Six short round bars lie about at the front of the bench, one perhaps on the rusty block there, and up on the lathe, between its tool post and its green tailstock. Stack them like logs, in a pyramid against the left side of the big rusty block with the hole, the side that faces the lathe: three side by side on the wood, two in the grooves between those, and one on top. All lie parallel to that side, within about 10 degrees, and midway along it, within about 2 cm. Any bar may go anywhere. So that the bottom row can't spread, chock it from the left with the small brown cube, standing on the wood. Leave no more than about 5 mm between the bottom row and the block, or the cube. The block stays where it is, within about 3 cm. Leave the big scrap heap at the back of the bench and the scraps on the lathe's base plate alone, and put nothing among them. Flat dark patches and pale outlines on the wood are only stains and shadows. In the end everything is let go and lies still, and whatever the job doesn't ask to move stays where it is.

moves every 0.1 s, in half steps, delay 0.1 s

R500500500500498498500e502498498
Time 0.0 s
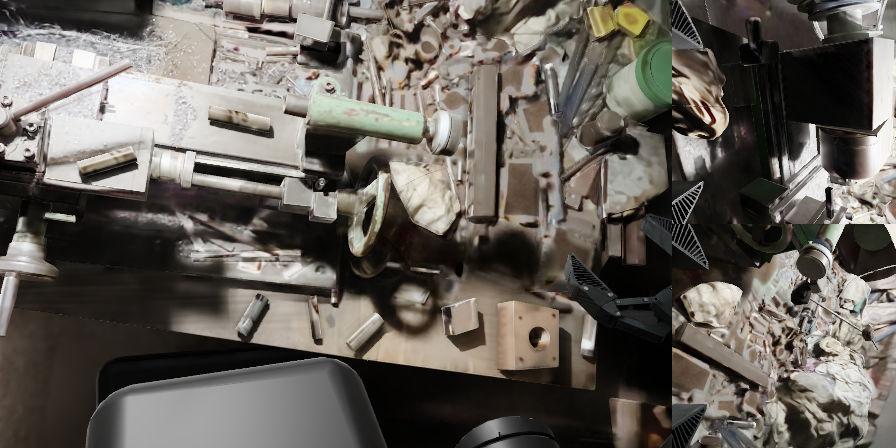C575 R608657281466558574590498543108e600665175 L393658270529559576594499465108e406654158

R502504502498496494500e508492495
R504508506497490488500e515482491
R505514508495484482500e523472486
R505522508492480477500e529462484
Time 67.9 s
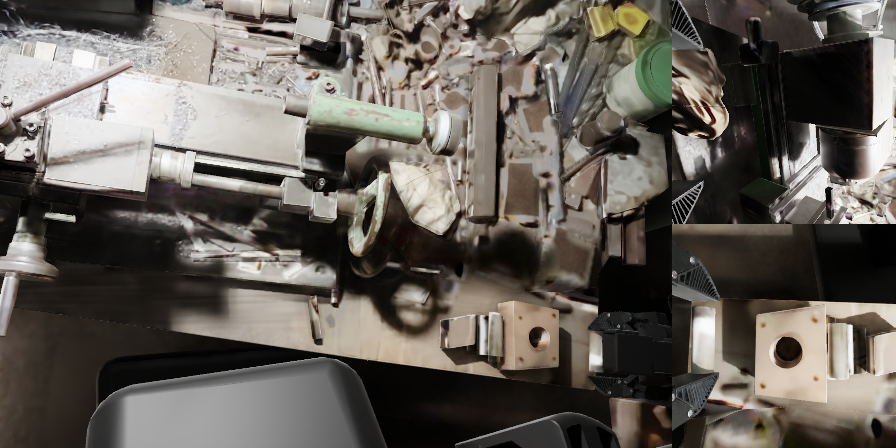C575 R631701244492600501509499600065e605559238 L393658270529559576594499465108e406654158

R330480529501496514490e394476582
R336490504495496512490e396488578
R385496487493496511490e426500556
R451500488496498504490e468504526
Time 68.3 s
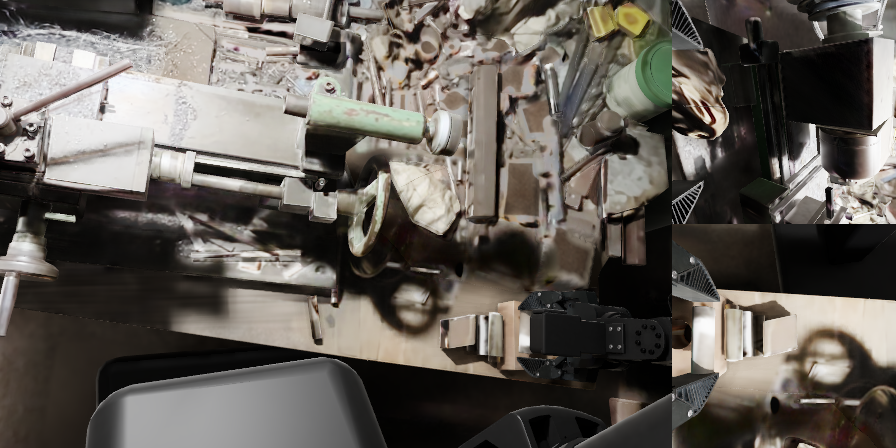C575 R601697249483599502508499600065e589555251 L393658270529559576594499465108e406654158

R492502495
hold
hold
hold
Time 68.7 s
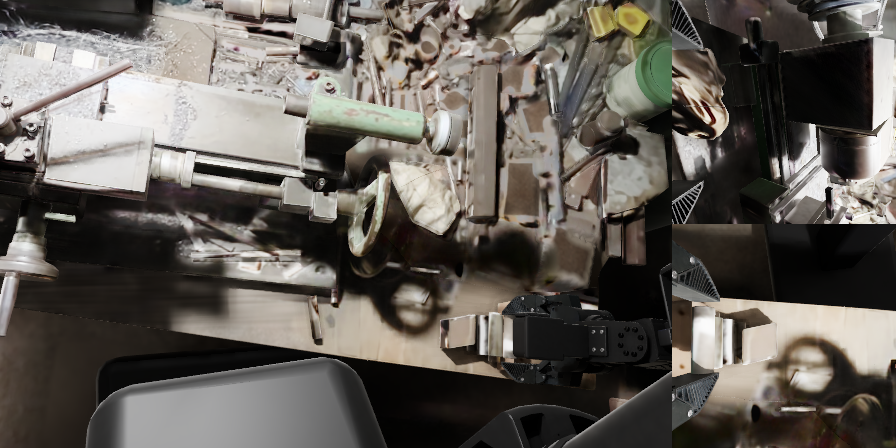C575 R598697248483598501507500600065e585556254 L393658270529559576594499465108e406654158

R496512500
R494522500
R490530499
R492526499e526514500
R492526499e528514496
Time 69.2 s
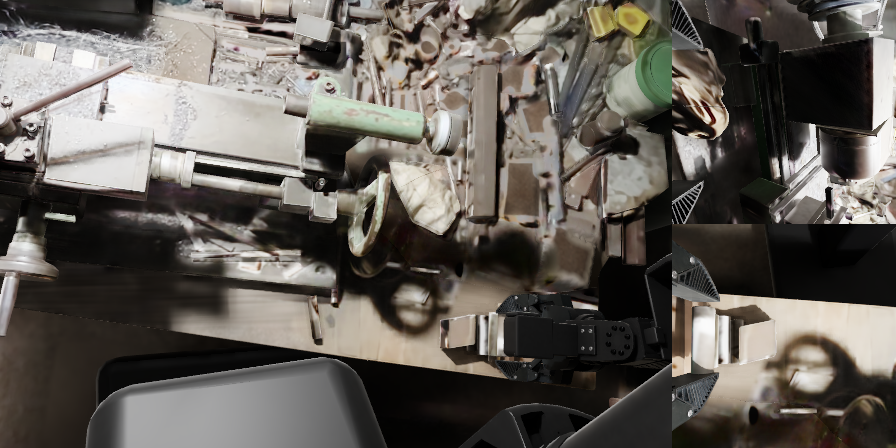C575 R597701248483599501507500600065e587558255 L393658270529559576594499465108e406654158

R490528501
R490530501
R490530499
R492530499
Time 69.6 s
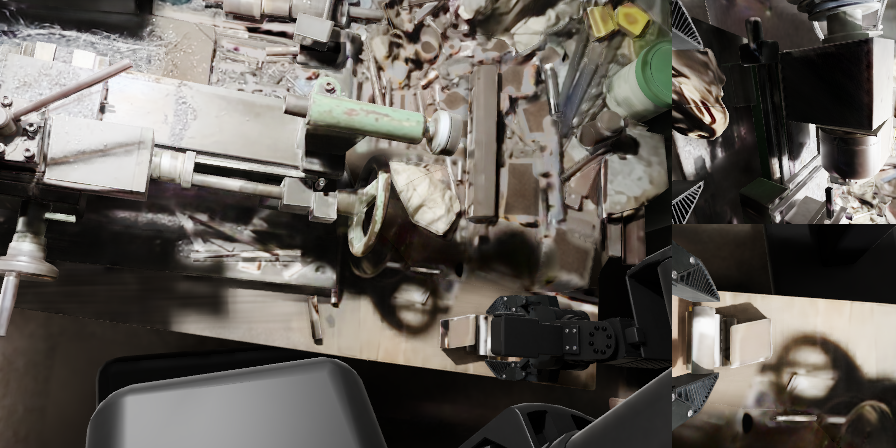C575 R596707248483599502507500600065e592561256 L393658270529559576594499465108e406654158

R492530499
R494530498
R496520498
R496512498
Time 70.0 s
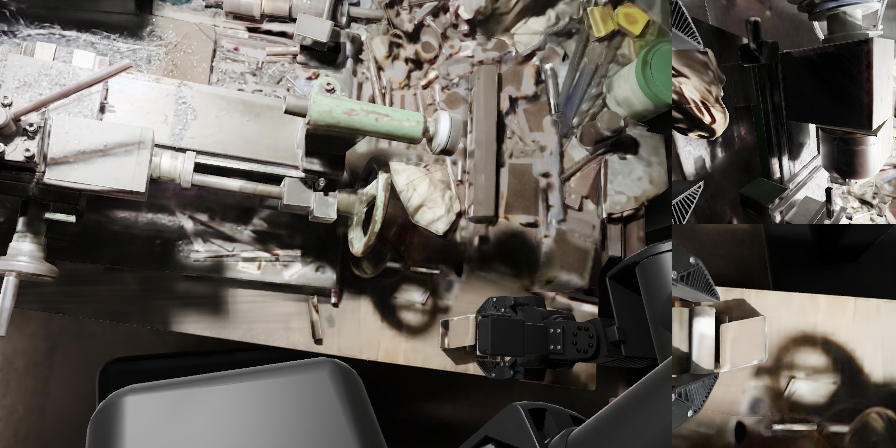C575 R595712248483598501507500600065e595566259 L393658270529559576594499465108e406654158

R498510500
R498506500500500500514
R500502500500500500510
R500500500500500500508
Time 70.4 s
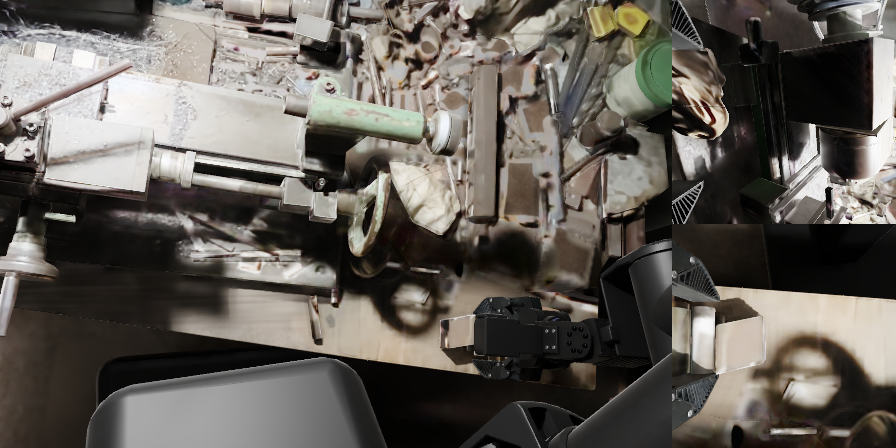C575 R594714248483598501507500600068e596567259 L393658270529559576594499465108e406654158

hold
hold
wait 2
R500478500
R500456500
